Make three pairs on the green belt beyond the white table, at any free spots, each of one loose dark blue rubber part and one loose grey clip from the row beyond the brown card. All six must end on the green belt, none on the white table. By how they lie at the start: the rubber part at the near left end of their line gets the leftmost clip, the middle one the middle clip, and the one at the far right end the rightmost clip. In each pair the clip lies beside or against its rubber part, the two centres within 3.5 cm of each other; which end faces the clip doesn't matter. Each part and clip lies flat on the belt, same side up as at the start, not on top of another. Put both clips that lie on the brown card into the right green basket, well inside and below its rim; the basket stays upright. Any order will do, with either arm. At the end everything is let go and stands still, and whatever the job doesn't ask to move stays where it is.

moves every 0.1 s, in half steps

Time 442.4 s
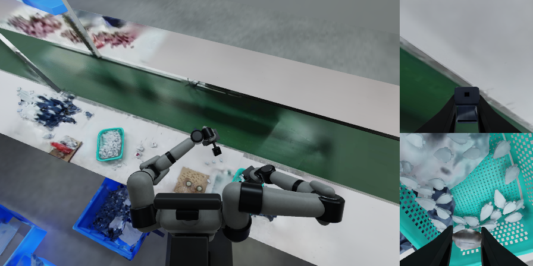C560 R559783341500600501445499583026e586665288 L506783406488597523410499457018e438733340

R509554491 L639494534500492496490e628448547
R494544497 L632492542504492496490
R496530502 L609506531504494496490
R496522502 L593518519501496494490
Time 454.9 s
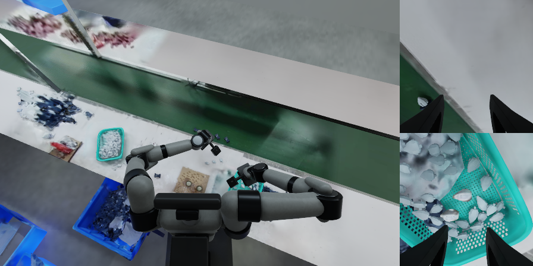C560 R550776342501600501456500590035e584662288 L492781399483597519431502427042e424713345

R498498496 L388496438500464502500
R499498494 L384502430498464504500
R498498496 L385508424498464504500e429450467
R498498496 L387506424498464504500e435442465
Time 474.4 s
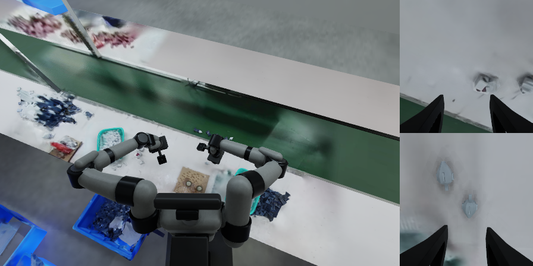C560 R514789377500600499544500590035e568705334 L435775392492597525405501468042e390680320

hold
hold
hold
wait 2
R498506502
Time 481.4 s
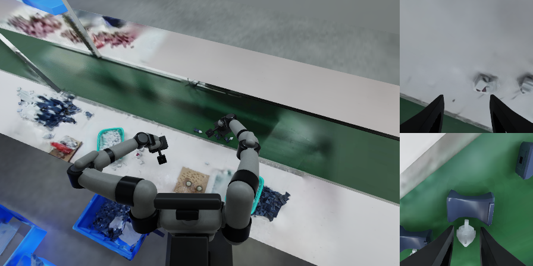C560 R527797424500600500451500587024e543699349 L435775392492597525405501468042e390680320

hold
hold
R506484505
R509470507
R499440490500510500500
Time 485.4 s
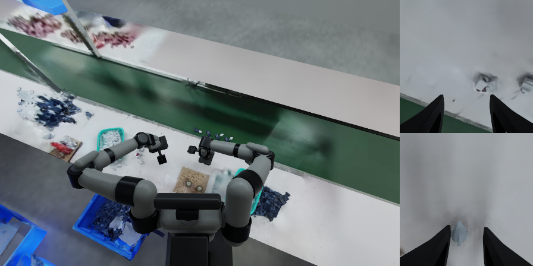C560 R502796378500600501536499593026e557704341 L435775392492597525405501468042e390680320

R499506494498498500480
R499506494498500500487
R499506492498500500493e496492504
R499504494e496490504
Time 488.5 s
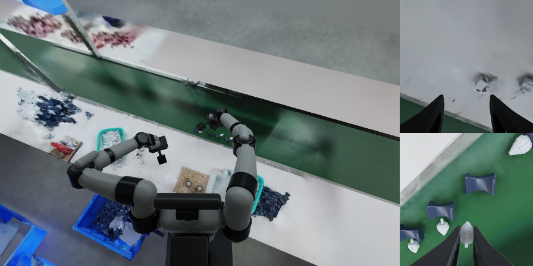C560 R514785428501600501454499589012e536691350 L435775392492597525405501468042e390680320

R488532523498488502500
R482530498e475524506
R486514499e500514500
R498500504
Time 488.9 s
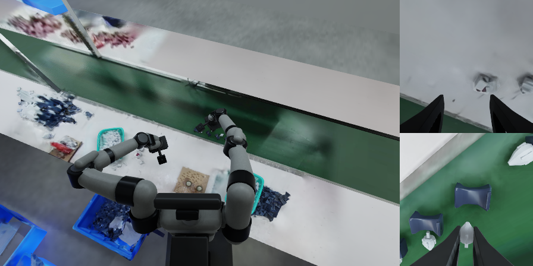C560 R513791429500600499451501587012e529697352 L435775392492597525405501468042e390680320

R501494506
R501490508
R499490508
R499492506
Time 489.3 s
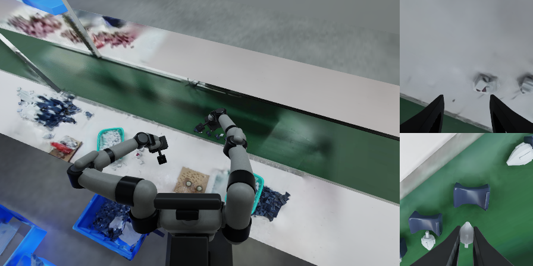C560 R512790429500600499451500587012e529697352 L435775392492597525405501468042e390680320

R502494504
R500496504
hold
hold
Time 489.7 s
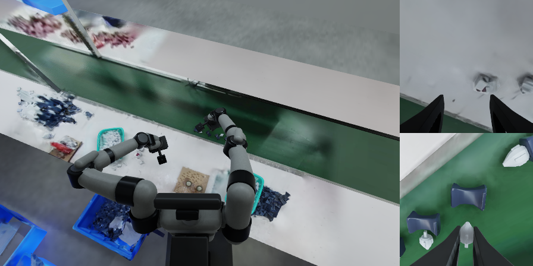C560 R512790429500600500451500587012e529697352 L435775392492597525405501468042e390680320

hold
hold
R502506500
R504512500
R502522496
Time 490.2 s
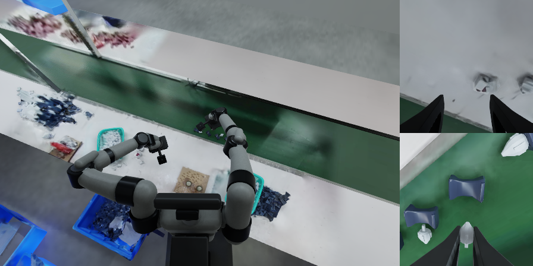C560 R514790431500600501451499587012e529697352 L435775392492597525405501468042e390680320

R497532492498500500500
R492530495
R494526495
R495520493
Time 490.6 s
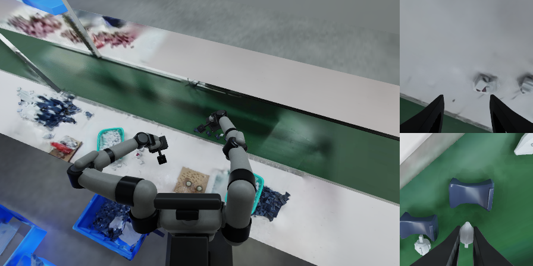C560 R515795430501600500452500588012e530701352 L435775392492597525405501468042e390680320

R490514495
R492508499
R494506499
R494506497500500502504
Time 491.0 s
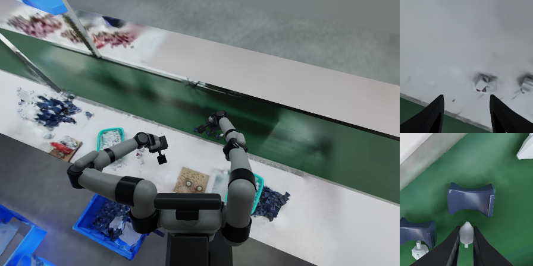C560 R514796430501600500452500588012e530703352 L435775392492597525405501468042e390680320

R494504497
R494504497500500502512
R494504499500500502510
R494504499500500502506
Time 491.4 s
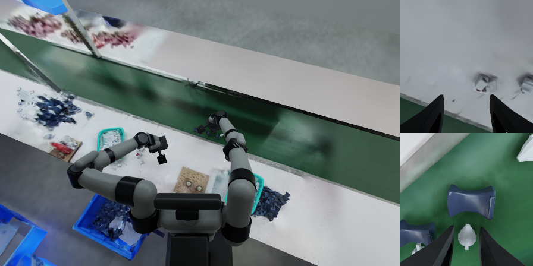C560 R514797430501600500453500588024e530703352 L435775392492597525405501468042e390680320

R496502498
hold
R496498502
R498498504
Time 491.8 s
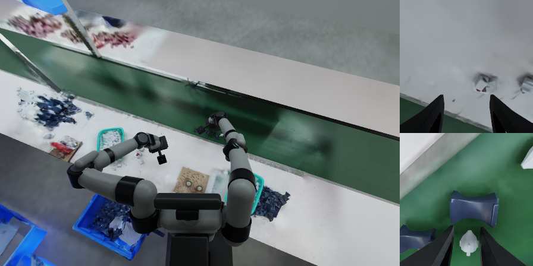C560 R513797429500600499452501588024e530703352 L435775392492597525405501468042e390680320

hold
hold
hold
hold
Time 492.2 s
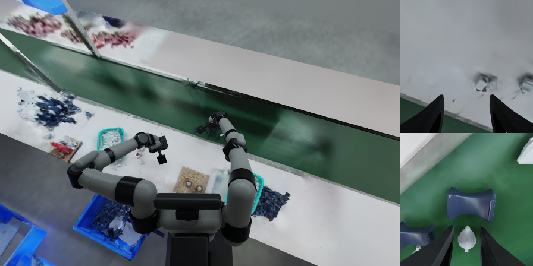C560 R514797430500600500452500588024e530703352 L435775392492597525405501468042e390680320

R498500500500498500485
R498500500500500500485
R500500500500500500493
hold
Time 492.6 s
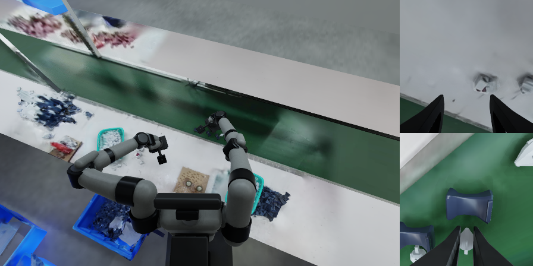C560 R513797430500600500452500588012e530703352 L435775392492597525405501468042e390680320

R500496498
R498492496
R494490497
R494494499
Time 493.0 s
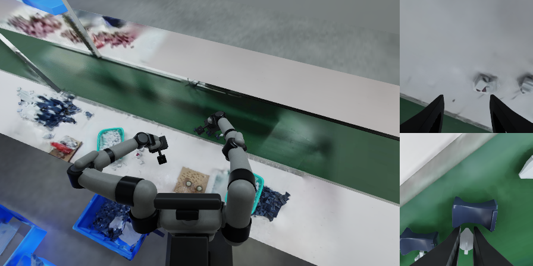C560 R512797428500600499451501587012e529702352 L435775392492597525405501468042e390680320

R494498501
R496500504
R500502504
R500502504
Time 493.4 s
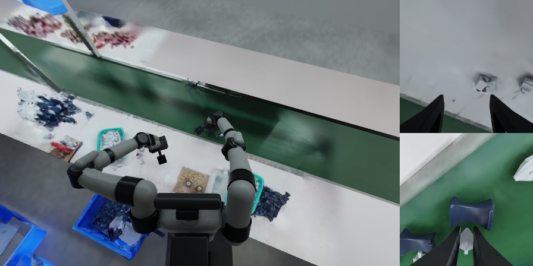C560 R511797428500600499451501587012e528701352 L435775392492597525405501468042e390680320

hold
hold
hold
hold
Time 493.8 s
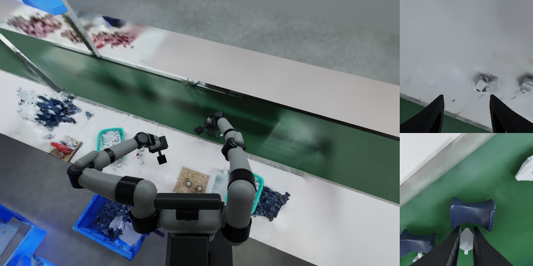C560 R511797428500600499451501587012e528701352 L435775392492597525405501468042e390680320

hold
hold
R500502502502500500504
hold
R500502500500500500511
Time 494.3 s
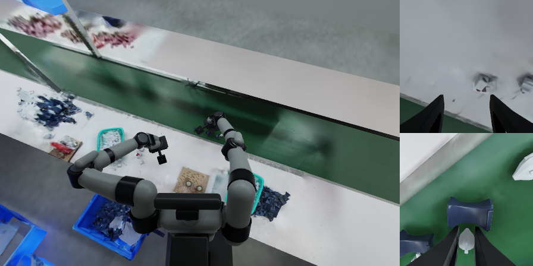C560 R511797429500600500451500587016e528701352 L435775392492597525405501468042e390680320

R500502500500500500509
R502502498500500500505
hold
hold
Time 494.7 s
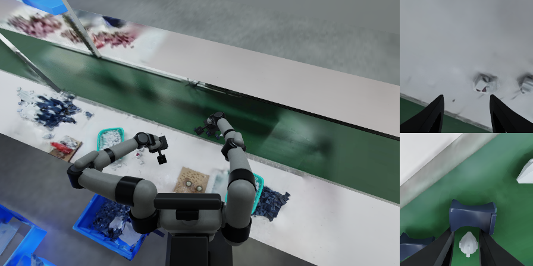C560 R511798428500600500451500587023e528702352 L435775392492597525405501468042e390680320

hold
hold
R504484502
R510468505
R509432507
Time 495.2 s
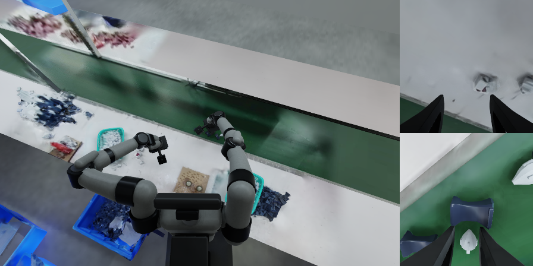C560 R510795427499600499451501587023e529699352 L435775392492597525405501468042e390680320

R510440505
R511420509
R526430485
R533436467
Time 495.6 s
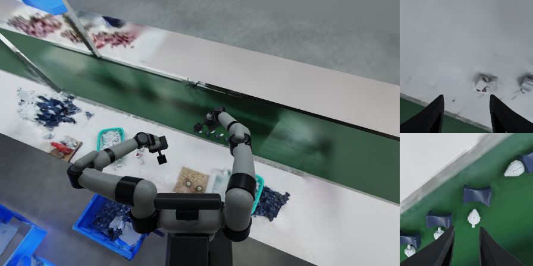C560 R510782424499600499450500586023e534688350 L435775392492597525405501468042e390680320

R543464472
R538486480
R517496490
R505498494e514502497
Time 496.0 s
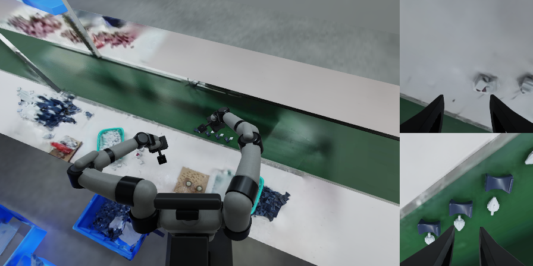C560 R515779421499600500451499587023e542682347 L435775392492597525405501468042e390680320

Re510504499
R508500501
R512504497
R511504495
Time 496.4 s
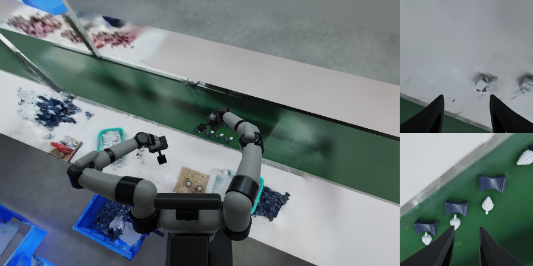C560 R514778422499600501451498587023e543682347 L435775392492597525405501468042e390680320

R506504497
R508502499
hold
hold
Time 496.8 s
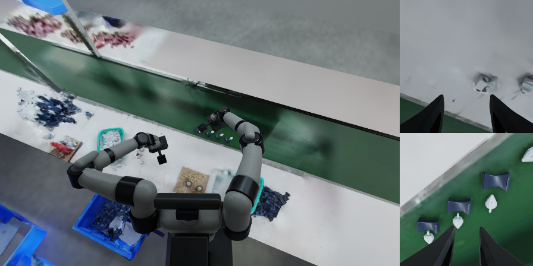C560 R515778421499600501451499587023e543683347 L435775392492597525405501468042e390680320

hold
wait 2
R497502512500500500507
R496502524500500500507
R488528537
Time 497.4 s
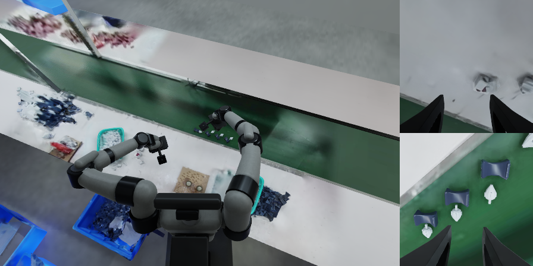C560 R518779425501600502453499588029e540685348 L435775392492597525405501468042e390680320

R471550543
R470570519496496502500
R468576497494496503500
R473556491496496504500
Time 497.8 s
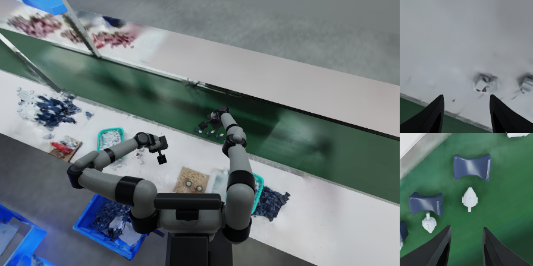C560 R516789431501600501452499588029e528695352 L435775392492597525405501468042e390680320

R483538488
R489518493
R488502501
R496498502
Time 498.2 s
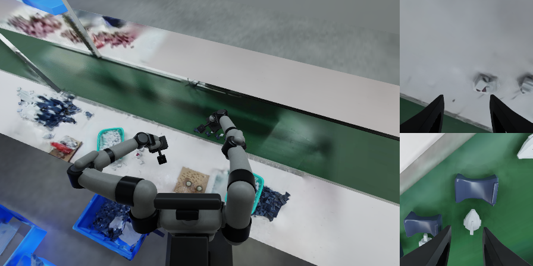C560 R514794429500600499451500587029e528699352 L435775392492597525405501468042e390680320

R496496502
R498496502
R494496503
R496496504
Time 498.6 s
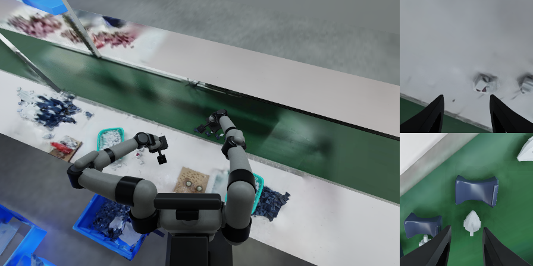C560 R514794429500600499451501587029e528699352 L435775392492597525405501468042e390680320

hold
R495502506
R493506507
R496514502
R503528492
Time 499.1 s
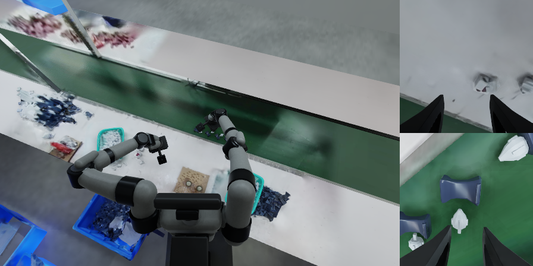C560 R512793432499600501451499587029e530701353 L435775392492597525405501468042e390680320

R507522493498500498494
R505516492498500500494
R502508496498500500483
R502506498500500500487
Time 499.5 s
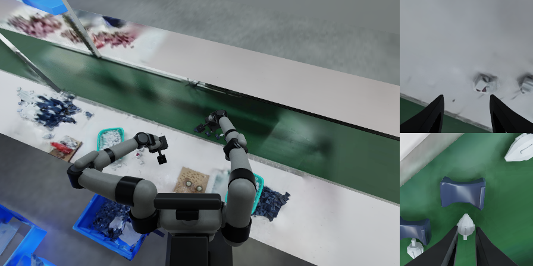C560 R513795431500600501451499587014e531703352 L435775392492597525405501468042e390680320

R503508494498500500494
R502506496
R502506496
R503506494
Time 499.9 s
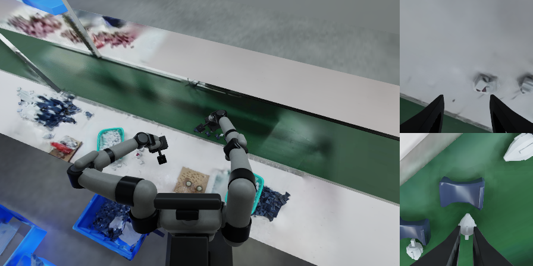C560 R513795431499600501451499587012e531704352 L435775392492597525405501468042e390680320

R503506494
R502506496
hold
R502506496
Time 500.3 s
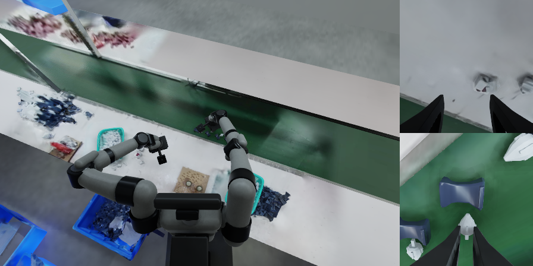C560 R513795431499600500451499587012e531704352 L435775392492597525405501468042e390680320

R502504496
R502504496
hold
hold
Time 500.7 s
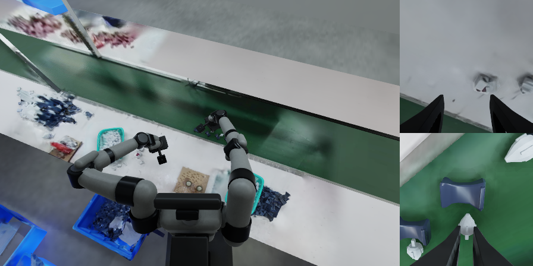C560 R513795431499600500451499587012e531704352 L435775392492597525405501468042e390680320

hold
R498500498
R496498496
R494498495
R490498495
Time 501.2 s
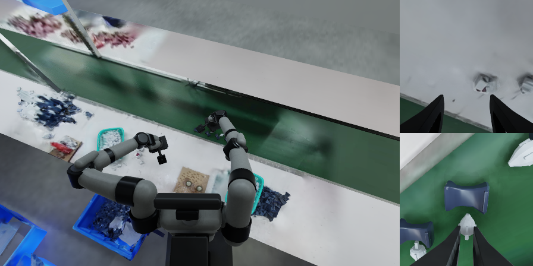C560 R513795430499600500451500587012e530702352 L435775392492597525405501468042e390680320

R492500497
R494502497
R492502499
R494502497
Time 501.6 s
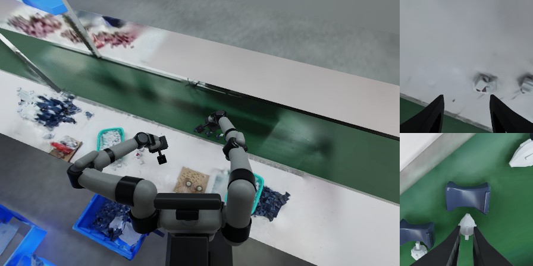C560 R513795430499600500451499587012e530702352 L435775392492597525405501468042e390680320

R492502499500500500514
R494502499500500500514
R492498501502500500509
R491490507
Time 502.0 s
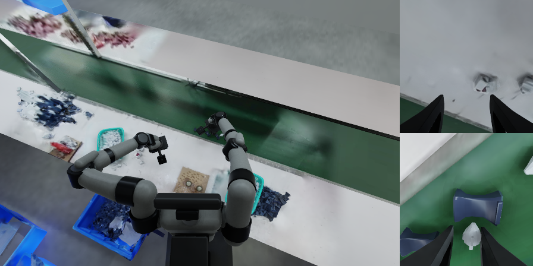C560 R513798428500600499451501587025e529702352 L435775392492597525405501468042e390680320

R491490509
R495492508
hold
hold
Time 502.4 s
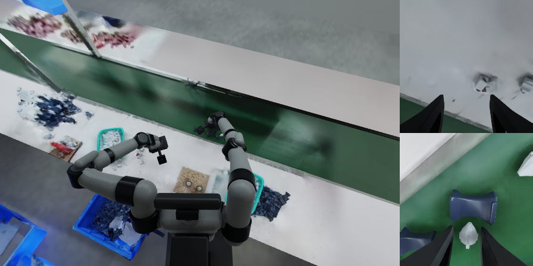C560 R512797429500600499451501587025e529702352 L435775392492597525405501468042e390680320

R498496504
R500498504
hold
hold
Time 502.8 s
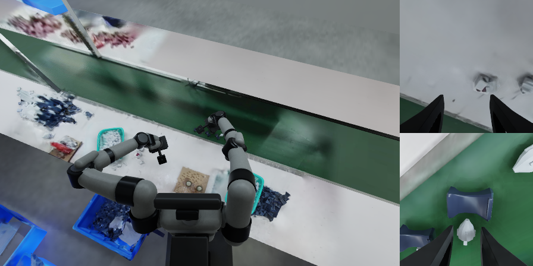C560 R512796429500600500452500588025e529702352 L435775392492597525405501468042e390680320

hold
hold
R500486498500498500505
R500470500500498500505
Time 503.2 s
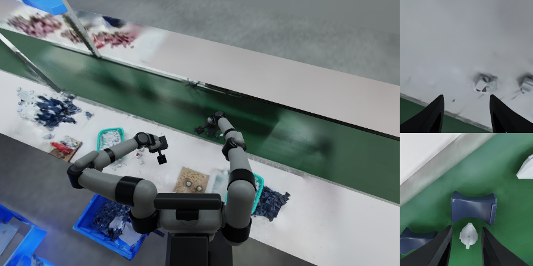C560 R512796428500600499451501587028e529700352 L435775392492597525405501468042e390680320

R501430506
R501400508
R515398510
R536412504
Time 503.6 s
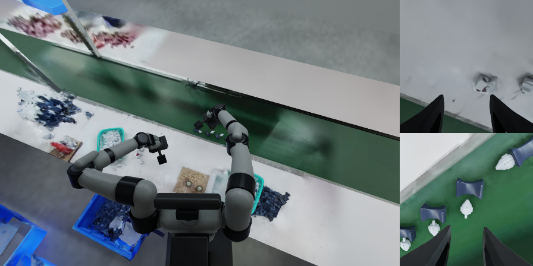C560 R511779428499600500449499586029e532688351 L435775392492597525405501468042e390680320

R545456494e558468488
R539488490e545488491
R525504490
R513504493
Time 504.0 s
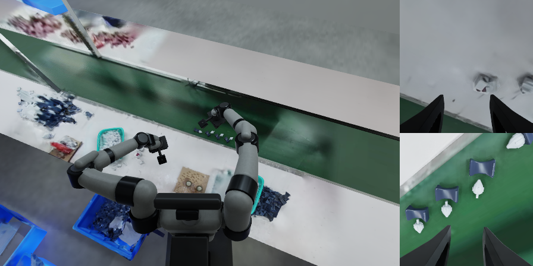C560 R516776427500600501450499587029e539684349 L435775392492597525405501468042e390680320

R502502496
hold
R504502498
hold
hold
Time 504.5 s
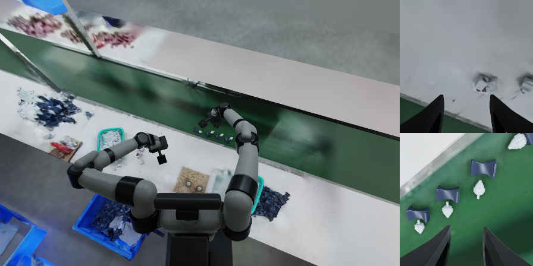C560 R516776427500600501450499587029e539684349 L435775392492597525405501468042e390680320

hold
hold
hold
hold
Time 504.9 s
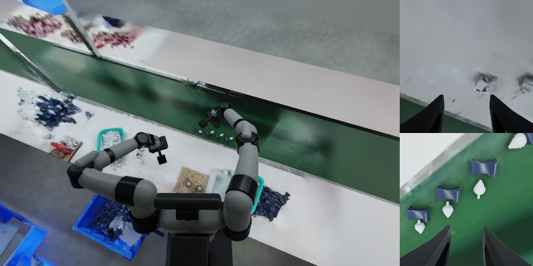C560 R516776427500600501450499587029e539684349 L435775392492597525405501468042e390680320

hold
hold
hold
hold
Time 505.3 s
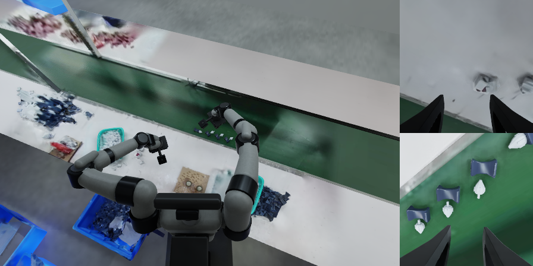C560 R516776427499600501450499587029e539684349 L435775392492597525405501468042e390680320

hold
hold
hold
hold
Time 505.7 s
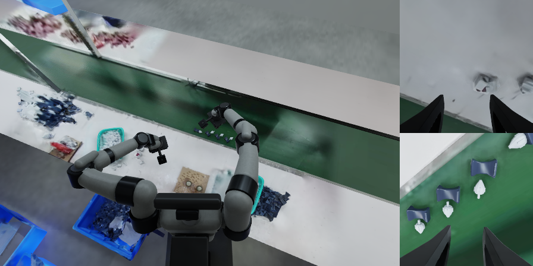C560 R516776427499600501450499587029e539684349 L435775392492597525405501468042e390680320

done
